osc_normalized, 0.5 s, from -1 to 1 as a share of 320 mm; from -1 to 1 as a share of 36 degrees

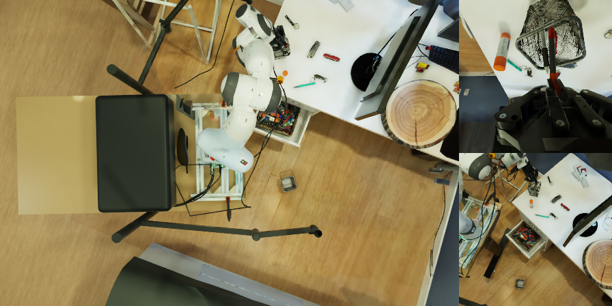R 298 508 168, 63 -23 -74, 33 95 -2, 10. Camera 49 -12 1982, -2 0 -100, 100 -3 -2

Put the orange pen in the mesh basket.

[0.001, -0.001, -0.067, -0.007, -0.003, -0.001, 0.41]
